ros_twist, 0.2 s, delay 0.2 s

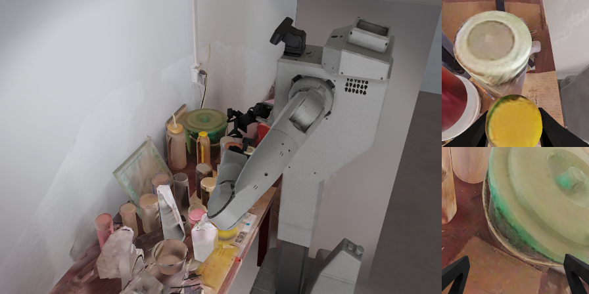R 439 -235 187, 78 2 -63, 32 -87 37, 89. L 255 21 192, -4 -72 -69, -100 5 0, 44. Camera -231 1540 1373, 31 -77 -56, -93 -37 0

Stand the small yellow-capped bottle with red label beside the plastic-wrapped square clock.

right_twist: {linear: {x: 0.000, y: 0.000, z: 0.000}, angular: {x: 0.00, y: 0.00, z: 0.00}}
right_gripper: {position: 0.089}
left_twist: {linear: {x: -0.039, y: 0.002, z: 0.053}, angular: {x: 0.06, y: 0.00, z: 0.01}}
left_gripper: {position: 0.028}
